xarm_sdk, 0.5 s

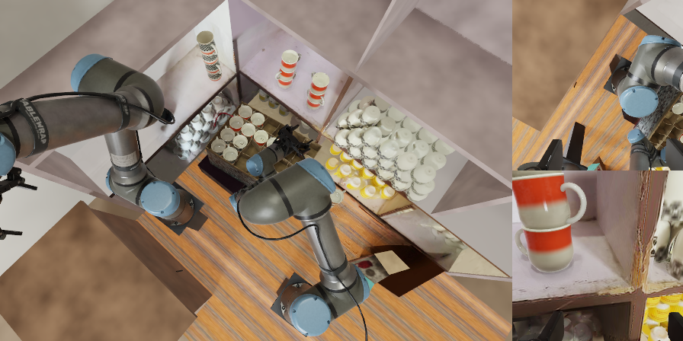R 584 62 444, 92 -24 -32, -25 -97 1, 87. L -163 365 1017, 9 -15 -98, 86 50 0, 87. Camera 47 -66 1603, 23 17 -96, 59 -81 0
right.set_servo_cartesian([584.1, 62.5, 443.6, 178.8, -71.2, -13.4])
right.set_gripper_position(849)
left.set_servo_cartesian([-163.4, 364.8, 1016.9, -180.0, 10.1, 120.3])
left.set_gripper_position(847)

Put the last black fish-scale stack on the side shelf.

right.set_servo_cartesian([512.3, -92.9, 397.0, 179.3, -65.4, -18.4])
right.set_gripper_position(850)
left.set_servo_cartesian([-163.2, 364.8, 1017.0, -180.0, 10.1, 120.3])
